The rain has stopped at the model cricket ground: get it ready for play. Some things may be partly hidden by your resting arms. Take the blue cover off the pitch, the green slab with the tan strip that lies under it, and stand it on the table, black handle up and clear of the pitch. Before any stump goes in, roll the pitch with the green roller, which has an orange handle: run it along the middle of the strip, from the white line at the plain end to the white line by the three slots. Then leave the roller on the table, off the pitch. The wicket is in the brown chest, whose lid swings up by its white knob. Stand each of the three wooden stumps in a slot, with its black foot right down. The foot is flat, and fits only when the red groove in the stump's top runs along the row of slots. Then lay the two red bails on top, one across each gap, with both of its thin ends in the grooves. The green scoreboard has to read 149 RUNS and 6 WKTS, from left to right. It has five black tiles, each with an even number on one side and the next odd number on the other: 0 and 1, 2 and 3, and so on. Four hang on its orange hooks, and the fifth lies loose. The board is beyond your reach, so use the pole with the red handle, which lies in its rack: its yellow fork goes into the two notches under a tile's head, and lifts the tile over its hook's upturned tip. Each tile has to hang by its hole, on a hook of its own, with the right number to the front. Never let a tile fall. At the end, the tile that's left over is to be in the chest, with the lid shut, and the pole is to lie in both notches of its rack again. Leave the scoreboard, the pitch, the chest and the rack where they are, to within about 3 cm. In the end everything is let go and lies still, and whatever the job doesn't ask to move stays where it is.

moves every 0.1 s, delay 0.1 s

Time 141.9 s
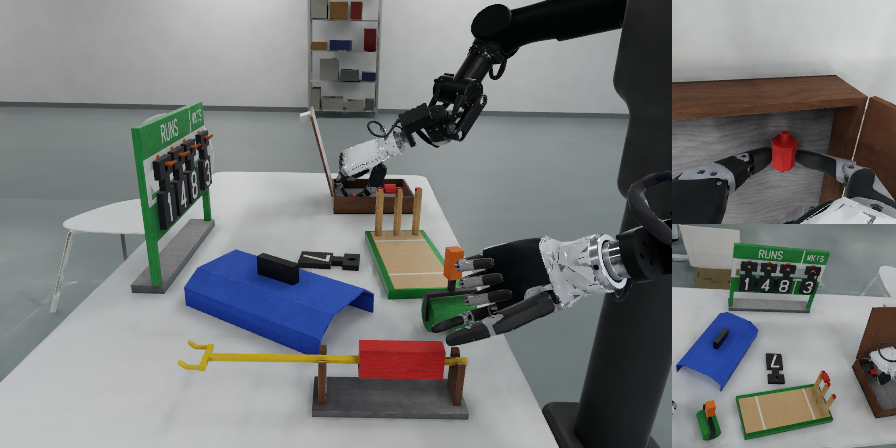C520 R511584522479597513402479494014e586493536 L530569363416550478501542591069e605486324

R503474501
R502470502
R502469502e502473507
R500480501e500482502
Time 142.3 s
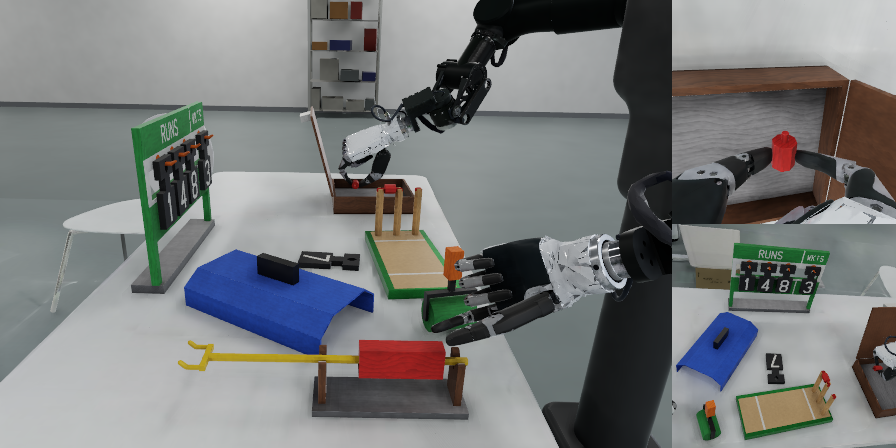C520 R514574523480597513402480494014e587487539 L530569363416550478501542591069e605486324

R496490500
R499498500
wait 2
R503493492501493499500
R507488483503485498500
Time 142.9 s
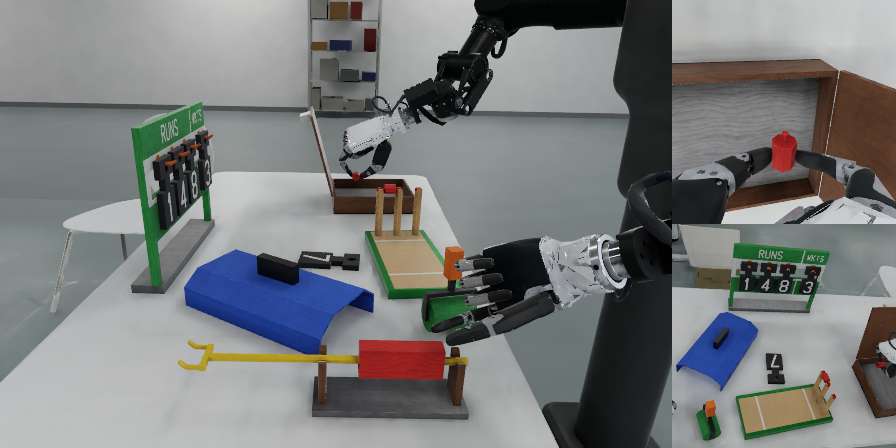C520 R514572521479597513403480489014e587482540 L530569363416550478501542591069e605486324

R507485481503482498500
R507485481503483498500
R507485482503483499500
R507485480503482499500
